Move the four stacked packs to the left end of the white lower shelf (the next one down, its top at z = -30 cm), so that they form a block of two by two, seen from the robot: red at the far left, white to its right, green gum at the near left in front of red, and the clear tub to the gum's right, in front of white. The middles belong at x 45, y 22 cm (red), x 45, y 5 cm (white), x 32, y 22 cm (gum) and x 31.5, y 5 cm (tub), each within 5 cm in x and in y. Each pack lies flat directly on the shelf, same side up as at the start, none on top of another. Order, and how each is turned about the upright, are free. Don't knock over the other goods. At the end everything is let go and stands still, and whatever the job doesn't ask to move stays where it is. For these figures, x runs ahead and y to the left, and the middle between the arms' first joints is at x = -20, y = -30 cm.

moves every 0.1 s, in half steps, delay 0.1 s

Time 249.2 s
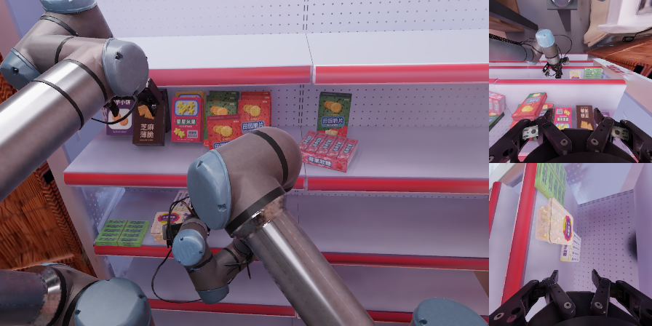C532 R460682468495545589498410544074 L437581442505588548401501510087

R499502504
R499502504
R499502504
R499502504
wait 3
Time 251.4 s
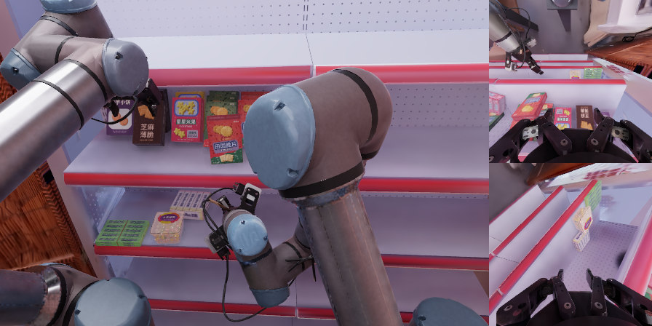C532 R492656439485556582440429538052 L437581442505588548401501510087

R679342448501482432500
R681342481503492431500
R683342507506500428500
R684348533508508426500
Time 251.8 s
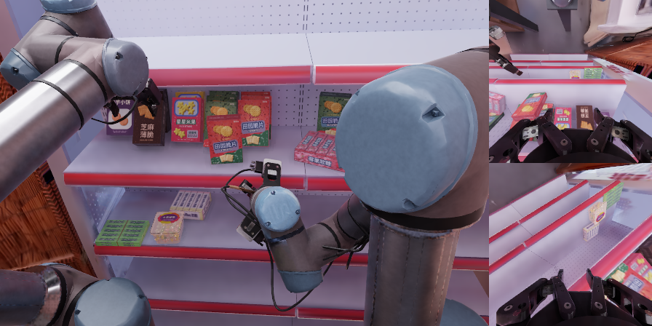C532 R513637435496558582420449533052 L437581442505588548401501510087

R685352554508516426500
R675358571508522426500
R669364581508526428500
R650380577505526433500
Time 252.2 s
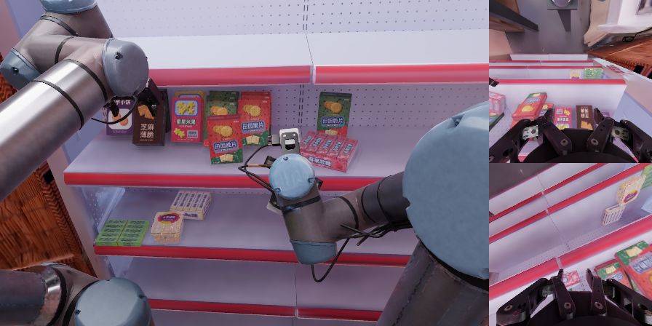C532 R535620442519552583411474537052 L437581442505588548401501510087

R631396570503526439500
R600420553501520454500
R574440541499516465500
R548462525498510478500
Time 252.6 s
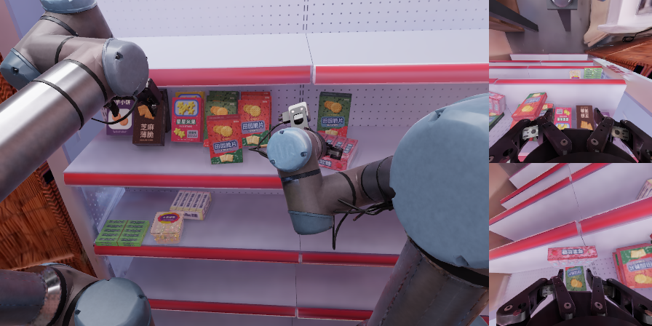C532 R550608450539544581411495545052 L437581442505588548401501510087

R528476513499506488500
R514488507500504494500
R507494502
R504496501
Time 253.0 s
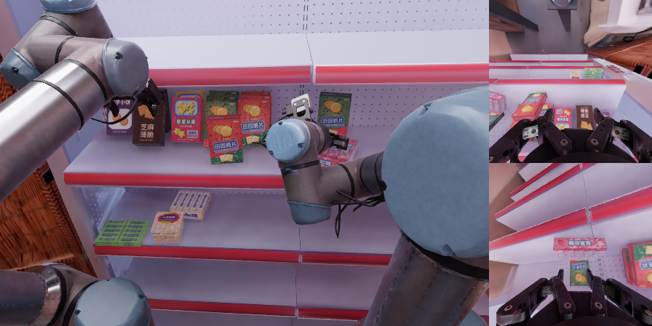C532 R553606452543543580412500548052 L437581442505588548401501510087

hold
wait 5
R505504511
R509508520498500500500
R522516544494500501500
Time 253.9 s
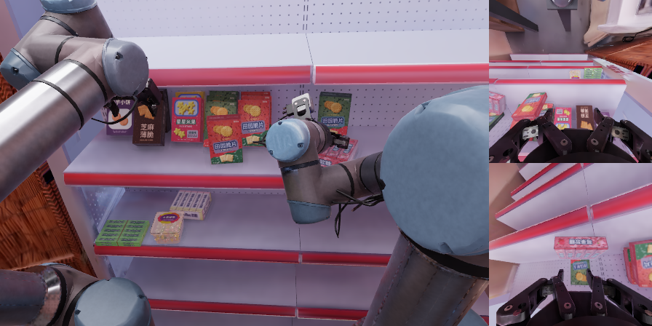C532 R554605452544542580412500548052 L437581442505588548401501510087

R533524566493500504500
R545530588491500504500
R553536602489500505500
R559538611489498505500
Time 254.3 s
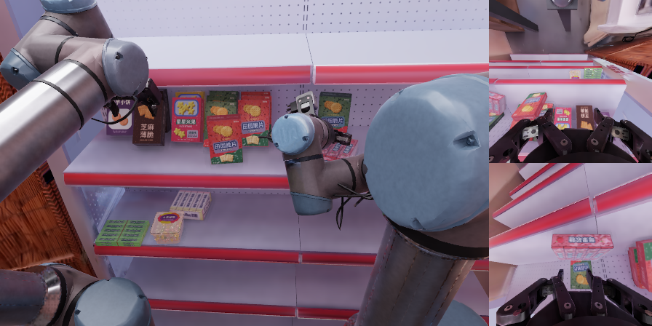C532 R558608460543545578412500548052 L437581442505588548401501510087

R561540617489498505500
R559540611489498505500
R556538605491500504500
R547536587493500504500
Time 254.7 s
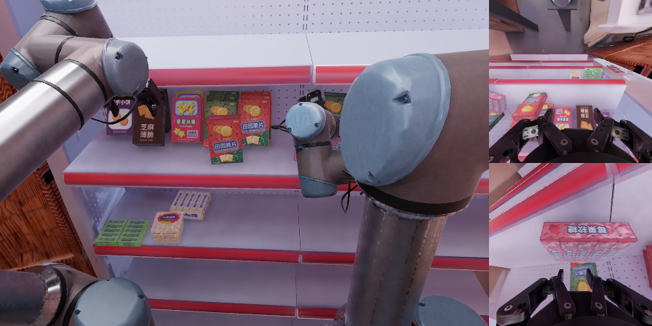C532 R565612474542549576412500548052 L437581442505588548401501510087

R539534573493500504500
R531534556495500503500
R524534545495500503500
R520534536495500503500
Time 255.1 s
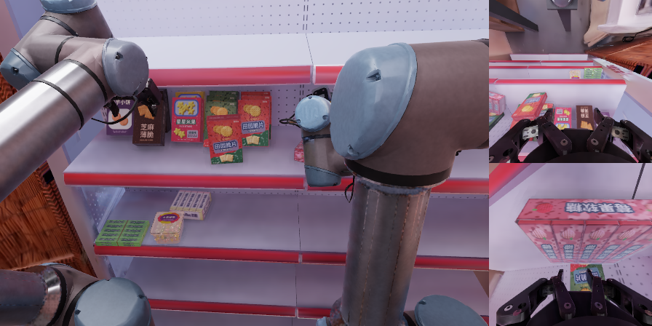C532 R570616482541552575412500548052 L437581442505588548401501510087

R516534531495500503500
R512528524
R509524518
R505516511
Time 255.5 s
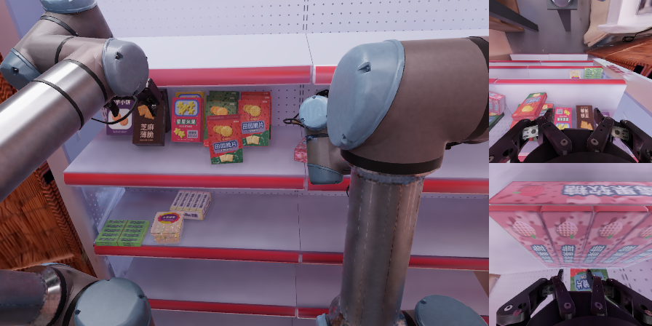C532 R571620486541554574412500548052 L437581442505588548401501510087

R502512508
R501508504
R499506502
R499504502
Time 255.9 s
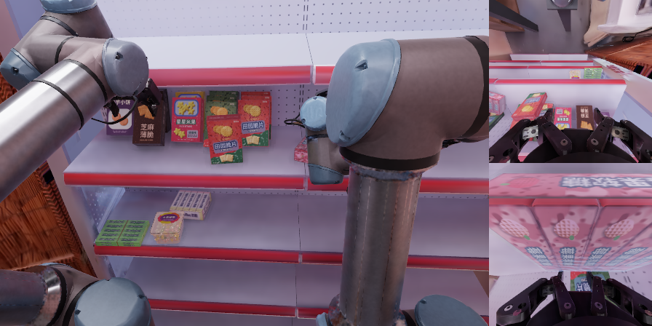C532 R572621486541554574412500548052 L437581442505588548401501510087

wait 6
R499500496
R498500492
R495500487
R491500482498500500500
R490500478496500501500
R489502474495500503500
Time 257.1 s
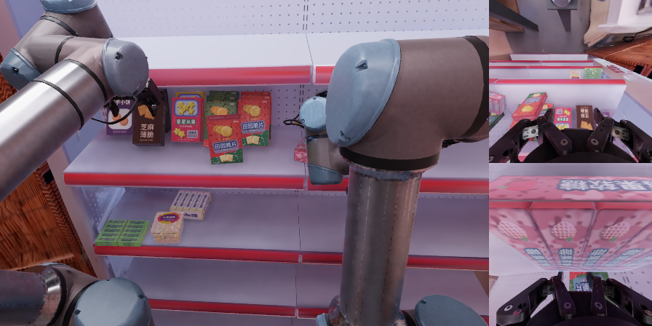C532 R571621486540554574412500548052 L437581442505588548401501510087

R489502472495500503500
R489502472493500504500
R487502472493500504500
R486504470493500504500
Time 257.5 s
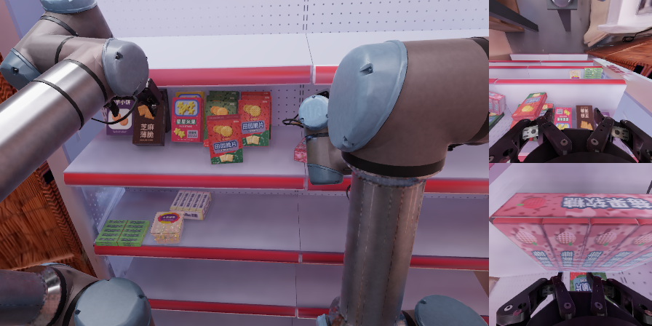C532 R570620483539556573412500548052 L437581442505588548401501510087

R486504470493500504500
R486504470493500504500
R486504470492500502500
R486504470492500502500
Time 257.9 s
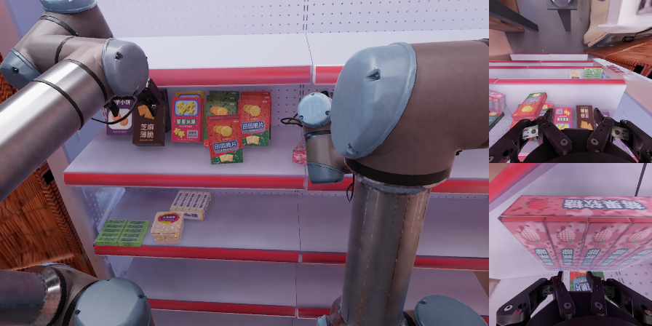C532 R568620480538559571412500548052 L437581442505588548401501510087

R486506470492500502500
R486506470493500504500
R488506470493500504500
R486506470493500504500
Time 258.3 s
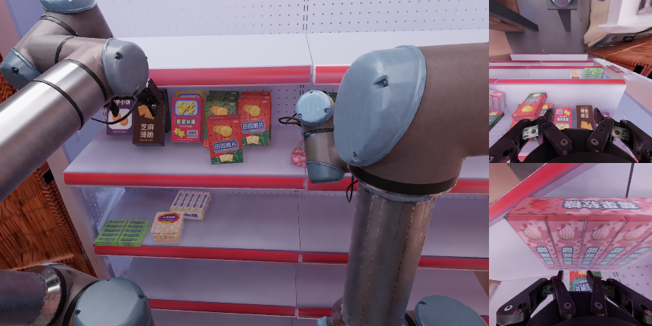C532 R566620477538561570412500548052 L437581442505588548401501510087

R486506470493500504500
R486506470493500504500
R486506470493500504500
R486506470492500502500
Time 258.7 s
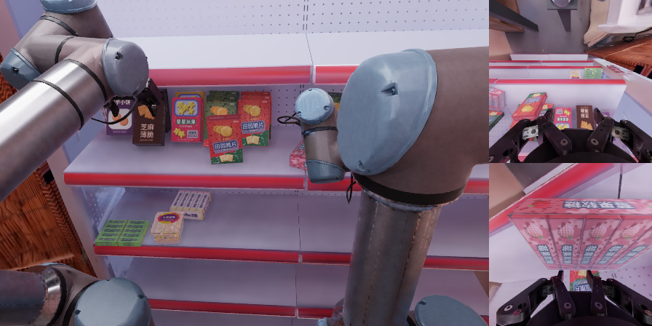C532 R565620474537563568412500548052 L437581442505588548401501510087

R486506470492500502500
R486506470492500502500
R488506470491500504500
R488506470491500504500
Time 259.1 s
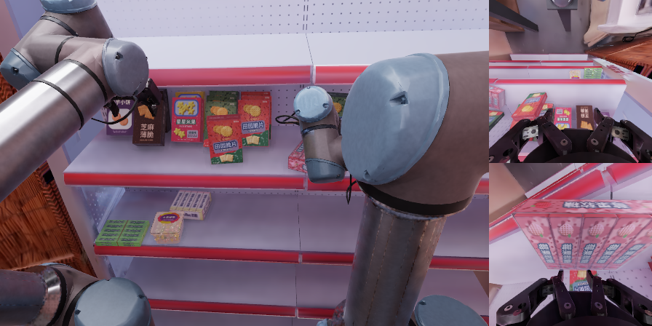C532 R563620471536565567412500548052 L437581442505588548401501510087

R488506470491500504500
R486506470491500504500
R486508470491500504500
R486508470491500504500
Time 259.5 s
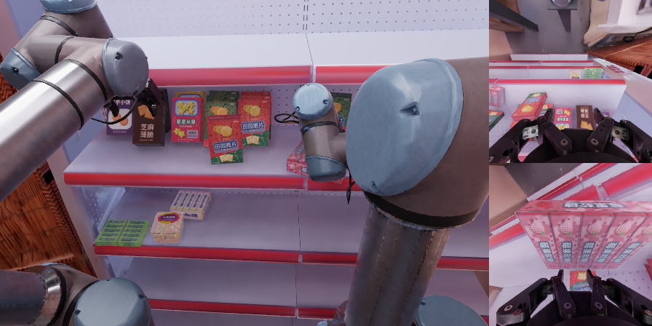C532 R562620469535568565412500548052 L437581442505588548401501510087

R486508470491500504500
R486508470491500504500
R486508470493500504500
R487508472493500504500
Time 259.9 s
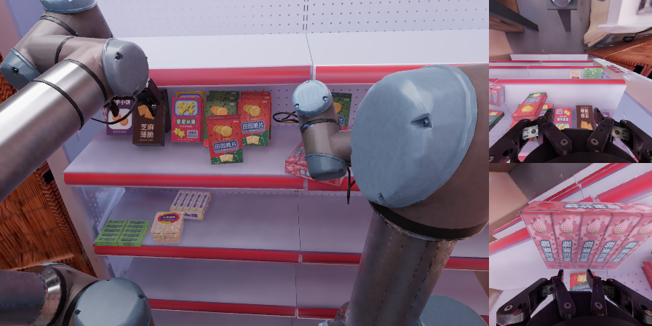C532 R560619466534570563412500548052 L437581442505588548401501510087

R488506476
R491506480498500500500
R494496483503500497500
R496488483509500496500
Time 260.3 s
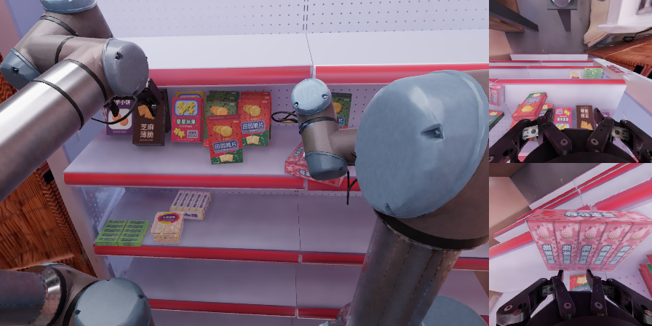C532 R559619463533571562412500548052 L437581442505588548401501510087

R490474468519500493500
R483460451529500493500
R468458415540504502500
R456460385547510513500
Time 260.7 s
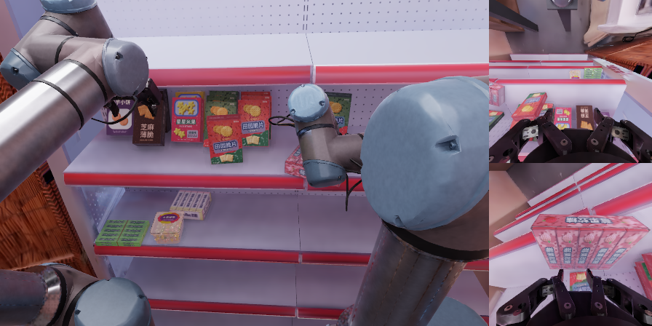C532 R557616460535565568412498547052 L437581442505588548401501510087

R450466368547518531500
R447472359547524548500
R452478368544532561506
R455482379541536570506
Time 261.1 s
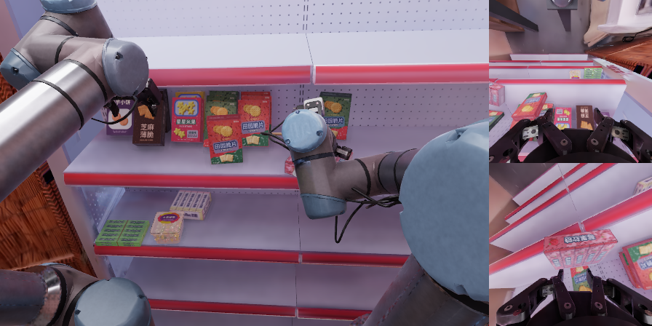C532 R551612447533556576416480551052 L437581442505588548401501510087

R463488396538540577512
R467492409535542580512
R471498421533542580512
R476502430531542581511
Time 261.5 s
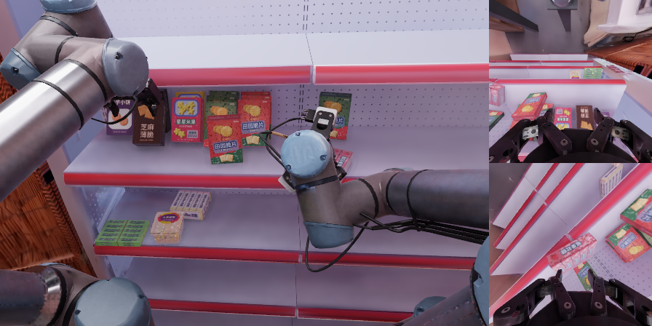C532 R546609433528552581440444557064 L437581442505588548401501510087

R477510436531542581511
R481514441531542581510
R482522447530540577510
R483526451529538575509
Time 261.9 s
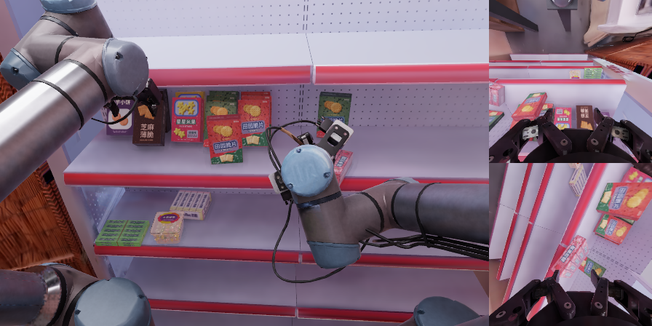C532 R543610425525550583473421556074 L437581442505588548401501510087

R487532458527534565506
R489534466525530556506
R494532475519522543500
R497528480514516531500
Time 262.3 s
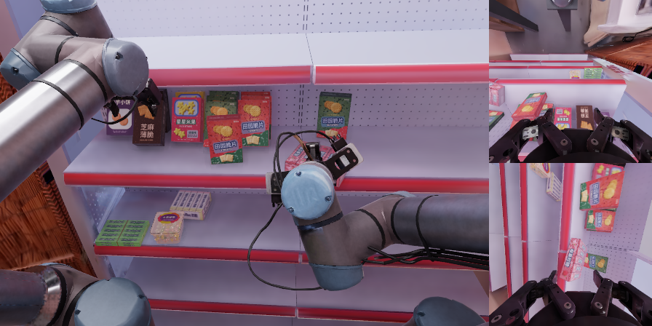C532 R541613421523547585502412548080 L437581442505588548401501510087

R499520488509510520500
R502514491505506511500
R502510493503504505500
R503506495
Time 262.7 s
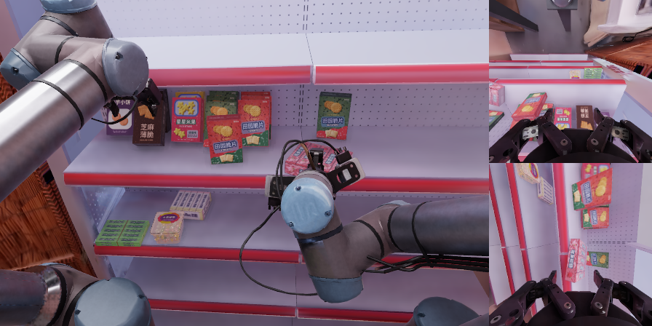C532 R540615420523546586511411544080 L437581442505588548401501510087

R503506495
R503504497
R501504498
R501504498
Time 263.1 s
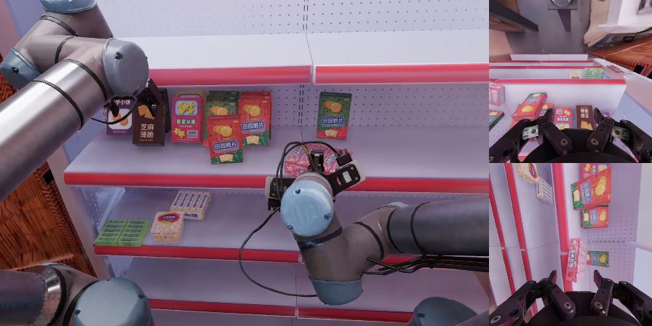C532 R541615420523545586512411544080 L437581442505588548401501510087

hold
hold
hold
hold
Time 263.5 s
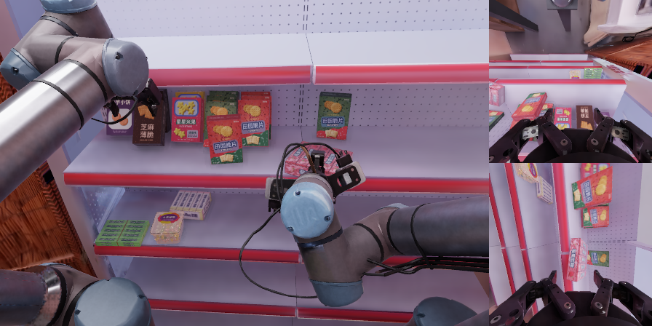C532 R541616419524545586512411544080 L437581442505588548401501510087

hold
R500494502497498497500
R501492504496496493500
R502484508491490482500
R503474514487484472500
R505466521483476457500
R507462527478470446500
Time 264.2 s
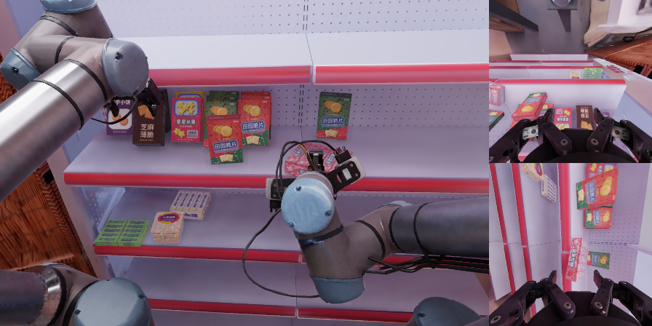C532 R541615420524547585502412548080 L437581442505588548401501510087

R511462534475466434500
R512464540473462426500
R516468546472460423500
R517474551471458419500
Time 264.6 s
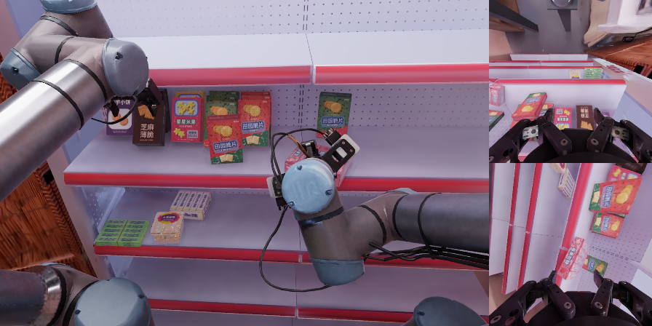C532 R543611424525550583471422555080 L437581442505588548401501510087

R521480559471456419500
R523486566470456417500
R529492581469456417500
R534498594469458417500
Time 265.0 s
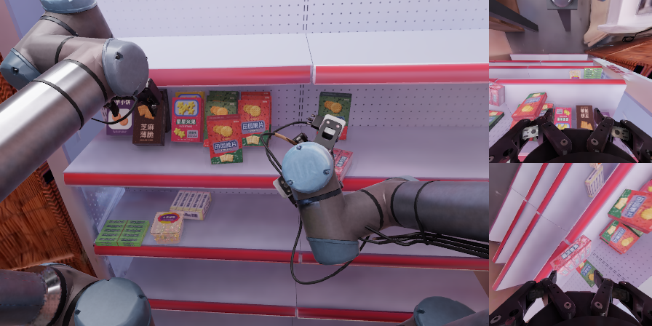C532 R545609430527551582441441556080 L437581442505588548401501510087

R546506622467460420500
R556512645466464422500
R564522669465474435500
R570530684465482445500
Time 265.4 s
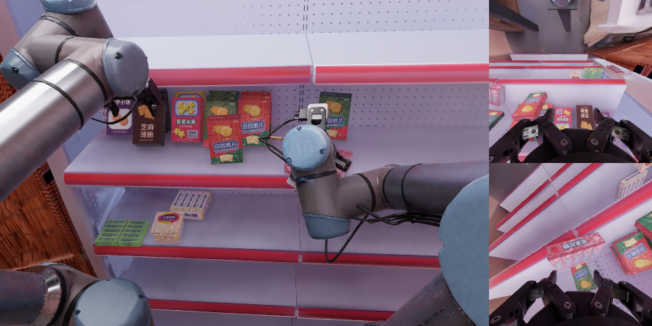C532 R551611445532553579416477549080 L437581442505588548401501510087

R569536683471492460500
R568538677475498473500
R558542646480502487500
R547542620483504496500
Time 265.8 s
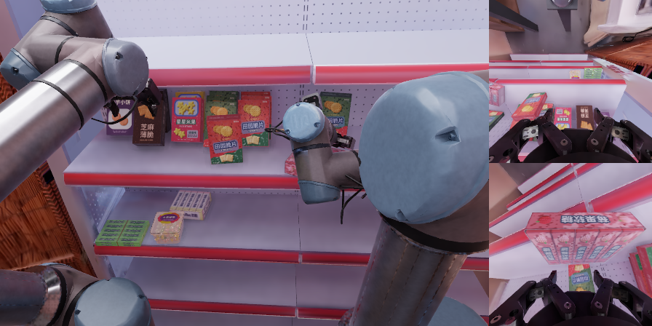C532 R559615466538556573412497548080 L437581442505588548401501510087

R534546584484504502500
R523548556483504506500
R512542532485502506500
R504536516487502505500
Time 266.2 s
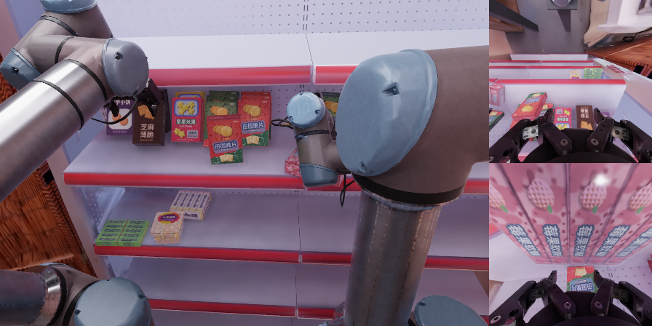C532 R562621475538562568413500549080 L437581442505588548401501510087

R496524499489500505500
R490514486491500504500
R484506479493498504500
R481498476495496505500
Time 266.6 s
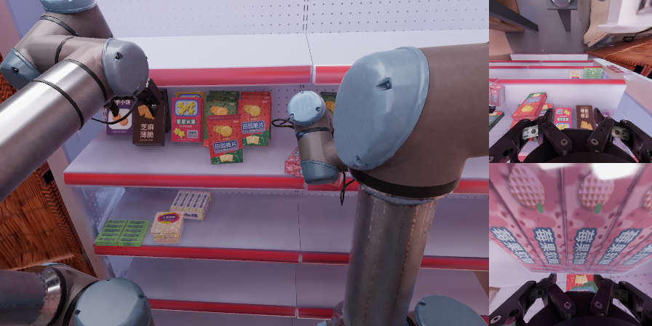C532 R562624475537566565413501549080 L437581442505588548401501510087

R479496474495494505500
R479498474495492503500
R480498476493490504500
R480498478493490504500
